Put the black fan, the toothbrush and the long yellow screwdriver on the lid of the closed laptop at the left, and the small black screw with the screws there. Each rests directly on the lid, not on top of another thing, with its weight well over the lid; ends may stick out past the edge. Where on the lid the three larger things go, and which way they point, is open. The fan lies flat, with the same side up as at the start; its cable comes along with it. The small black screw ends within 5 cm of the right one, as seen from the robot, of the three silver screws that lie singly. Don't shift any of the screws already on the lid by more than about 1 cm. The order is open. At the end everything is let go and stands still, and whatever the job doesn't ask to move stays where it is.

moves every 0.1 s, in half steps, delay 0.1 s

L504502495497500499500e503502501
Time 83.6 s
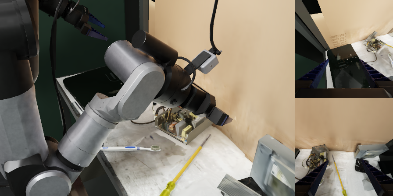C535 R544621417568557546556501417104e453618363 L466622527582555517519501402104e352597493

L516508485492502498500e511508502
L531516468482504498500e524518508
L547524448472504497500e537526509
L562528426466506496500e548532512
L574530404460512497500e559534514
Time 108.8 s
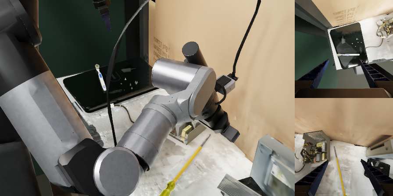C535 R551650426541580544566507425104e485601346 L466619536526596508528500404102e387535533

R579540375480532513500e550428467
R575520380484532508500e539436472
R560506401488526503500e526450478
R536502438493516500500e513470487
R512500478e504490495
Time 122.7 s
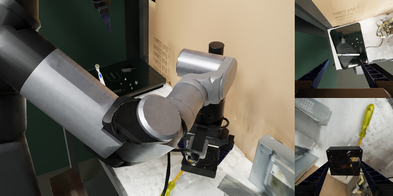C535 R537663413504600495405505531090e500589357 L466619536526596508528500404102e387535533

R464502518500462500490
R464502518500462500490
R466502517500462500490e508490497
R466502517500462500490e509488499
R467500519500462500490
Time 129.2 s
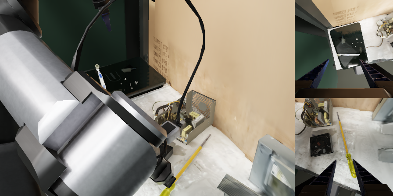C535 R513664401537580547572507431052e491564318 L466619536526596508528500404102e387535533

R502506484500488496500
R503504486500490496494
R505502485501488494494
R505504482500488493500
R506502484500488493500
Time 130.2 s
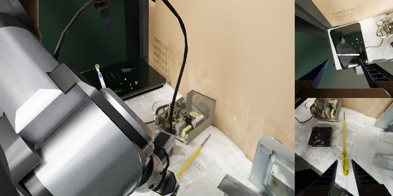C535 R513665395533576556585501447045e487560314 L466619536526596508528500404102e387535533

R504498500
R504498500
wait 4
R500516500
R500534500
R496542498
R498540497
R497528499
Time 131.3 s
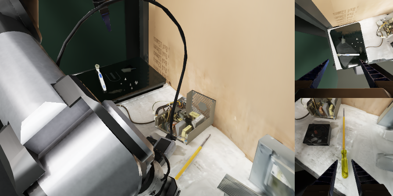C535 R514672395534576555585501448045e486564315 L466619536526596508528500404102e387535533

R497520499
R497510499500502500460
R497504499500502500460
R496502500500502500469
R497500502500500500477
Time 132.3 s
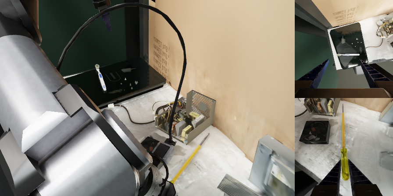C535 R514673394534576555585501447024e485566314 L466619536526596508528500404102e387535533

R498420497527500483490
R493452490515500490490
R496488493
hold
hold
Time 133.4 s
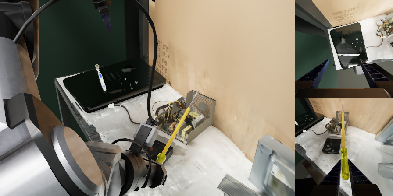C535 R507656403537558573589501455024e474565307 L466619536526596508528500404102e387535533

R463492564502480499490
R465494563503480501490
R465496563501480502490
R465496563500478500490
R463494564500478500490
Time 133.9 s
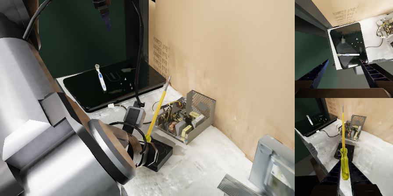C535 R498655418523557579596501471024e483568313 L466619536526596508528500404102e387535533

R464496562500480500490
R464496562502480499490
R465496561503478501490
R467498559500480500490
R468496561500480500490
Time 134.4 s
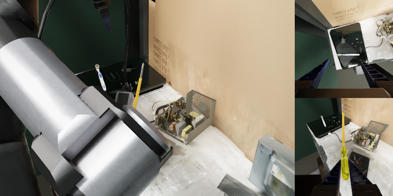C535 R489654435507557582600501491024e494572326 L466619536526596508528500404102e387535533

R465496561500478500490
R467498559499478498490
R465498561500478500490e529510560
R467500559502480499490e526510562
R468498561502480499490
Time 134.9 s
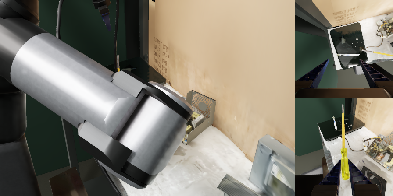C535 R480653449492557582600501508024e503574340 L466619536526596508528500404102e387535533

R464500559497480499490
R466502558496482498490
R466502558492486495490
R467504555490488495490
R466502558492486495490e507488588
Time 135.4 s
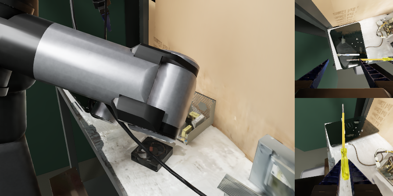C535 R471653464481561577597501523024e509572362 L466619536526596508528500404102e387535533

R468506557492486495490e500490588
R469504558491488497490
R467504559490488495490
R469506558491486494490
R468506557491486494490e476478587
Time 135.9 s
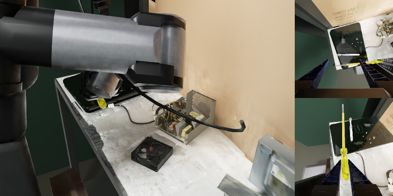C535 R461655479474568569594501534024e508567386 L466619536526596508528500404102e387535533

R486504533495492496490e483494544
R486508530496494498490
R485518531493494497490
R481516534495492496490
R496512517498496497490
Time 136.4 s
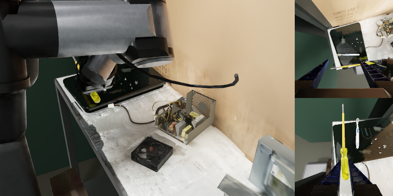C535 R454658488471572562591501541024e503563401 L466619536526596508528500404102e387535533

R503516508498498497490
R502522503496500498490
R498520504496500498490e494526499
R499516503e497530492
R498512504498502501490
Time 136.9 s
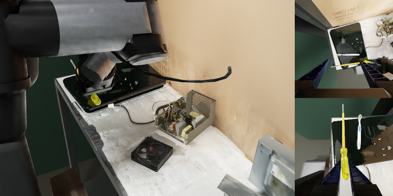C535 R454662489472575560590500543024e500565405 L466619536526596508528500404102e387535533

R500512504
R498514501497500499490
R498514501e496526493
R499510503e499530487
R499504503
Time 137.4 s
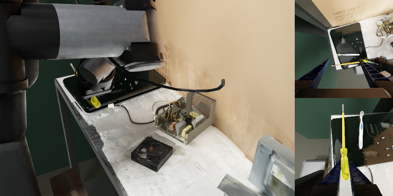C535 R454665490472576558590500543024e499568405 L466619536526596508528500404102e387535533

hold
hold
hold
R503500501499500498515
R503500501499500498515
R501500502500500500513
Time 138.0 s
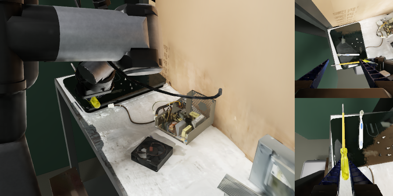C535 R454666490472576558591501542035e499570404 L466619536526596508528500404102e387535533

hold
hold
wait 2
R504470495
R506440491
R507424493
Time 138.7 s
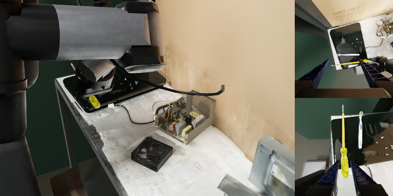C535 R454662489472576558591501542038e500568403 L466619536526596508528500404102e387536533

R501454497e514484484
R517478479497506499500e518508465 L510512475500506500500
R530486454496514500500 L520522449500512500500
R539488446498516501500 L522528435498516501500
R532494446497514502500 L522526438500514500500
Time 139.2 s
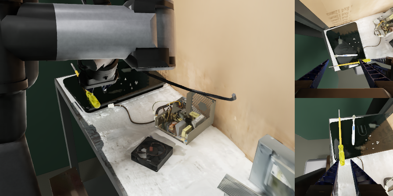C535 R460653483476577559593501537038e506564395 L469622530526596506523500403102e390538534

R536496446496514500500 L522526438500514500500
R537494447498512501500 L521528436501516502500
R538496444497514502500 L522528438501514502500
R538498444496514500500 L522526438498514501500
R536496446497514499500 L521526441500516500500
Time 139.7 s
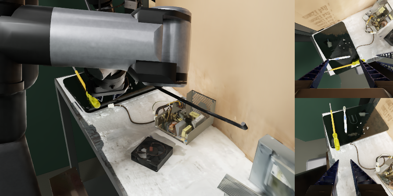C535 R470652469483579559597502525038e511563380 L474629514527596503511500401102e400546535

R536496446496514500500 L521526441500516500500
R535498444497514502500 L521526436498514501500
R537498443497514502500e501498435 L520526439500514500500
R536500441496514500500 L520528439500516500500
R533496445497514499500 L521528441500514500500
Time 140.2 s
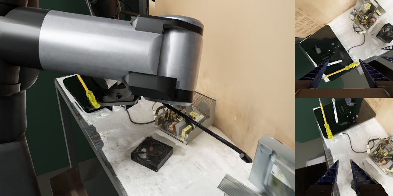C535 R481651453491581558599503511038e512560363 L481637497527596499496500400102e412555533

R532498443497514499500 L524526442501514502500
R534500442496514500500 L521526441501514502500
R534500442496514500500 L522526443500514500500
R531500442497514502500 L522526443500514500500
R529502441498512501500 L522526443500514500500
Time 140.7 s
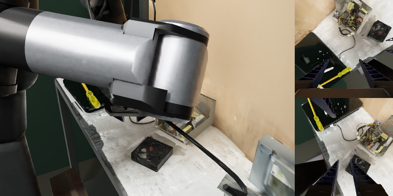C535 R490651441498583556600503499038e511557351 L486643483527596496485500401102e424562529

R530502440497514499500 L522528443500514500500
R529502438496514500500 L522528443503514501500
R529502438496514500500 L522526443503514501500
R529502438496514500500 L522526443500514500500
R526502438497514502500 L522528445500514500500
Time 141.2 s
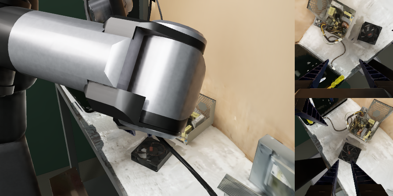C535 R499651425505585553599502487038e506552338 L492650467526596492472500404102e435569520

R527502439497514502500 L522528443500514500500
R528504437496514500500 L524526442500514500500
R529502438497514499500e471486455 L525526443502514499500
R526502438496514500500e469486456 L525526443502512499500
R529500441497514502500 L524526442500512500500
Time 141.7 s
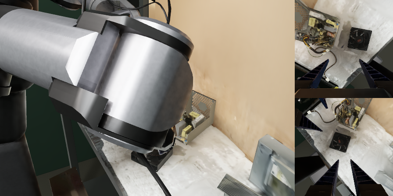C535 R506652409511586549597502475038e500546327 L498657451525596489460500408102e445575509

R531500442497514499500 L524526442500514500500
R531504442497514499500 L522526450500512500500
R522504450497510499500 L519522459502510499500
R519502459497508499500 L517516467502508499500
R509502477 L510508482
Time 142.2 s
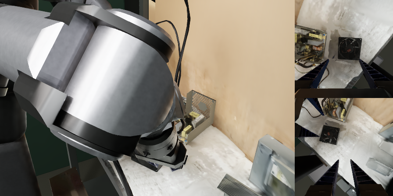C535 R513652396516587546594501465038e494542320 L503663438523596487450500413102e451578497

R509502480498506501500 L507508486500504500500
R510500479 L508510483
R510500479498504501500 L509508480500504500500
R511500483499504498500 L507506486
R508500487 L504506488500504500500
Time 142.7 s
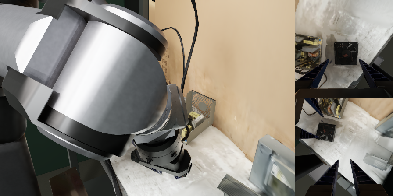C535 R515652391517588544592501461038e492540318 L505665433523596486447500415102e453580492

R504500488500504500500 L503504491
R505500490 L505504492
R504502488 L503504491500502500500
R506500487498502501500 L503504491
R505500490 L503504493
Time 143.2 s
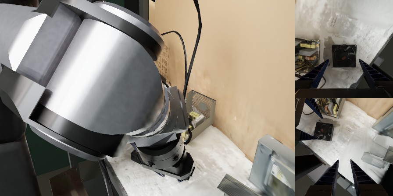C535 R517652389518588544592501460038e491539318 L505666431523596485445500416102e454580490

R505500497 L502502496
hold
hold
hold
L502516499
L501532497
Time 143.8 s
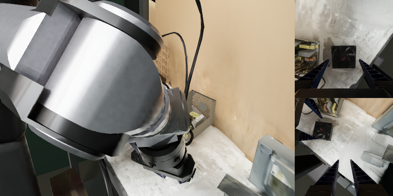C535 R517652388518588543591501459038e491539317 L506667430523596485445500416102e454581489

L498540501
L498538501
L499528503
L498520501
L499510503500502500460
